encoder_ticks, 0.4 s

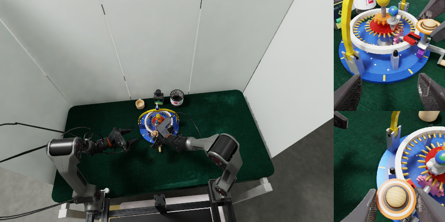R joints 47 102 -41 11 -15 -8, 297 -1 114, 55 53 -65, 69 -73 -1, 42. L joints -1 108 -28 67 -60 -14, 303 129 110, 47 -78 -42, -86 -51 0, 63. Camera -141 -42 1051, 53 -3 -85, -8 -100 -1
2587,3203,1580,2170,1883,1957,42,2042,3273,1734,2807,1370,1886,63

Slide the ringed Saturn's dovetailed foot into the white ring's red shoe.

2588,3203,1581,2168,1872,1958,31,2042,3273,1734,2807,1370,1886,65
